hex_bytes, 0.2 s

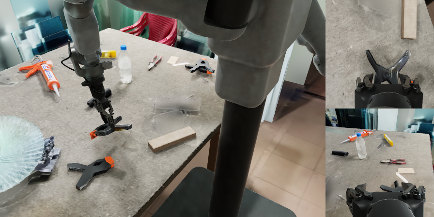R 288 546 1364, -79 58 19, 25 2 97, 89. L -196 691 863, 24 95 -22, 49 -31 -82, 68. Camera 772, 0 58 82, 100 0 0

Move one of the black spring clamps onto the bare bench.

80080080080080080000090C7277F491F80F6C469E
